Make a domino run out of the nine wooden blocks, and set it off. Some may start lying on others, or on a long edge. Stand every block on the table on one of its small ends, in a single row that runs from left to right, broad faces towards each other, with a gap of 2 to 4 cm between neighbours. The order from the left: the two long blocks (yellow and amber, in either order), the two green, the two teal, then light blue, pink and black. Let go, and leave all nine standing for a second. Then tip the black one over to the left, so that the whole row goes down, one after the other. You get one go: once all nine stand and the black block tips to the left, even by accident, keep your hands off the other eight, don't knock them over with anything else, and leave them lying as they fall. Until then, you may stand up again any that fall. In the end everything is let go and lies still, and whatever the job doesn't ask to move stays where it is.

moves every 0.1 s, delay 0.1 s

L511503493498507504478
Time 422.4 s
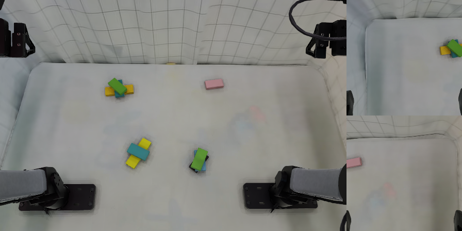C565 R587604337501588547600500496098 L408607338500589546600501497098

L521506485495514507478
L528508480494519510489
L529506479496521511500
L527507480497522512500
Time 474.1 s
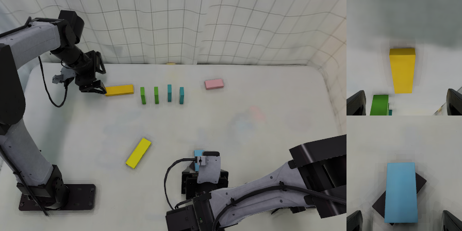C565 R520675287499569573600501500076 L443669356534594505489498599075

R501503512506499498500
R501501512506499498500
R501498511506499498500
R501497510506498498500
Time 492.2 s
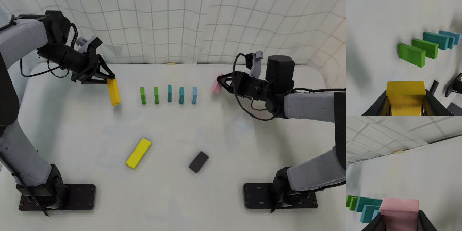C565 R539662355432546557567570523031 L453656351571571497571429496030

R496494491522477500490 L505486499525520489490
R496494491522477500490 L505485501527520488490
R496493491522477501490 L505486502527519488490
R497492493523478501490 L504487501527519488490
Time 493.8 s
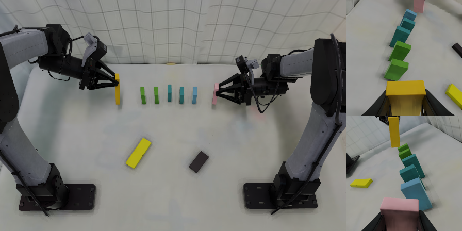C565 R534661346401516501507538592031 L458653348588547496514467407030

R499495513525491504490 L506496501529511487490
R496503512523494503490 L509502502524509489490
R494508510521495502490 L512506501518507490490
R492508507515496502490 L511507501512504491490
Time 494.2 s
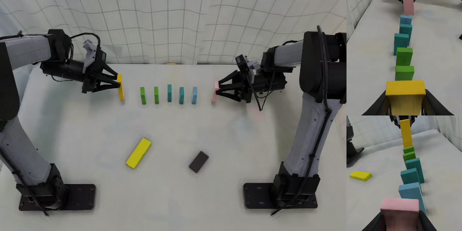C565 R533662347401513495498523597031 L460655348591541498502492400030

R493506506511497502490 L511504498507504492490
R495505507511498501490 L509502498502502493490
R496504509512499502490 L508501500502502494490
R496504507510500502490 L507502499500501495490
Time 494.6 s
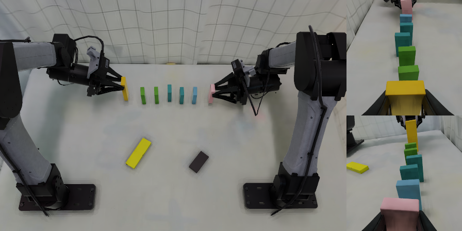C565 R531665347401513492494513599031 L462659348592539499498501400030

R496505506509500502490 L506502499499501495490
R496504503506500502490 L506502499498500495490
R496504500503500502490 L506503499499500495490
R497503499 L505500498498500495490
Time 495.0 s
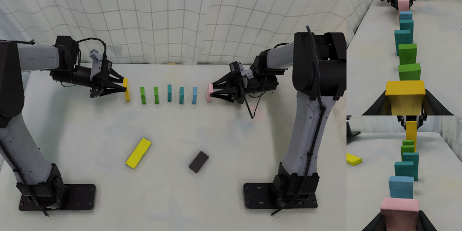C565 R530667349401514493493500600031 L463661349592539499498503400030

R498501499 L504498498497500495490
L503496499498501495490
L503495499499501495490
L503494500500501495490
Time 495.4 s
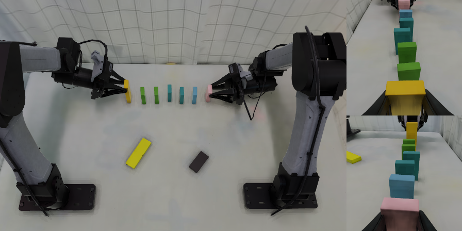C565 R529668349401514493492499600031 L463662348592539499498501400030

L503494500500501495490
L503494500500501495490
L503494500500501495490
L503494500500501495490
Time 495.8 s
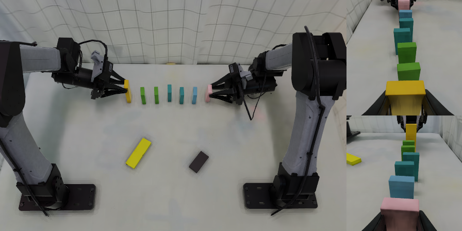C565 R529668349401513493493500600031 L464662348592538499498501400030

L503495500500501495490
L503494500500501495490
L503495500500501496490
L502495500500501497490
